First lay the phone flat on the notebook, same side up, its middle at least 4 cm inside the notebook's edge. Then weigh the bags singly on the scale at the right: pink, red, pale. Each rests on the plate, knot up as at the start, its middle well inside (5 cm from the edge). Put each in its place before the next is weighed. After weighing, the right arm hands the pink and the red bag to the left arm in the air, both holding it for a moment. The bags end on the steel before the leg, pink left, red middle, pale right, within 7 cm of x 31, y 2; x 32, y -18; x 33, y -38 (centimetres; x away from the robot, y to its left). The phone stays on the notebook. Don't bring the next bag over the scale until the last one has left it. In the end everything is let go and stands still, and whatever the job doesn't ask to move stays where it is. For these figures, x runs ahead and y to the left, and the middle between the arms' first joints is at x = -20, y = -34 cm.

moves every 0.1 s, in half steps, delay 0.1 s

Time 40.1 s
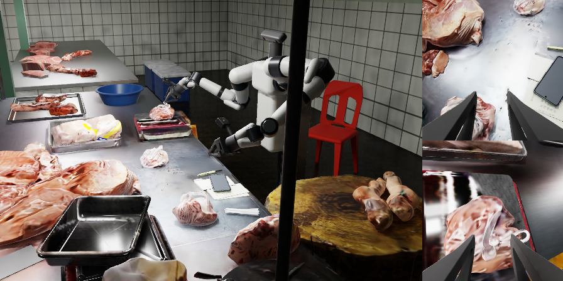C520 R429654854427565518493466594040e540643812 L500647624430556544563520575035e599568629

hold
hold
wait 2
R499508502500502498500
R497518505
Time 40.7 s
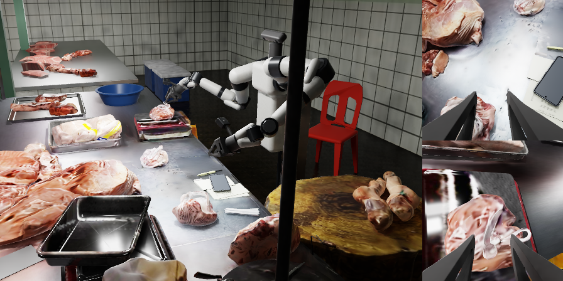C520 R430654854427566518493466594040e540643811 L500647624430556544563520575035e599568629

R493528506500504498500
R489538505
R484536504
R484534504
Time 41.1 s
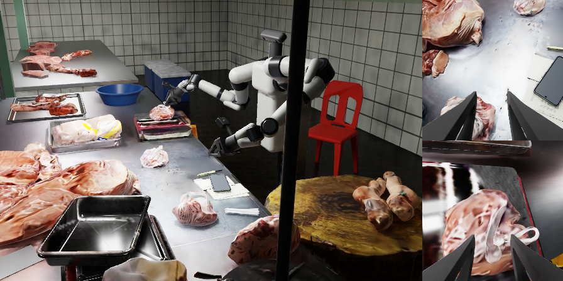C520 R429660855429568518493467594040e539643811 L500647624430556544563520575035e599568629

R486530503
R486524503
R490512502502500500460
R496506501502500500460
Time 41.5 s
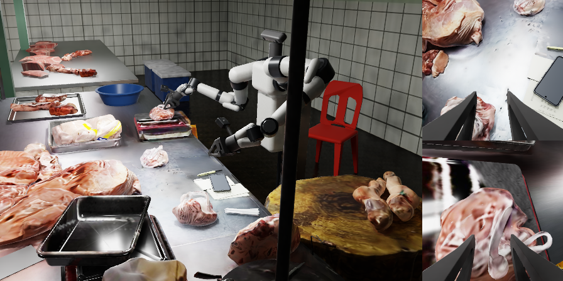C520 R426665855429568518493467594034e538644809 L500647624430556544563520575035e599568629

R499504502500500500473
R498504499498500500484
R498504499500500500484
R500506498500500500484
R500506498
R498504499
hold
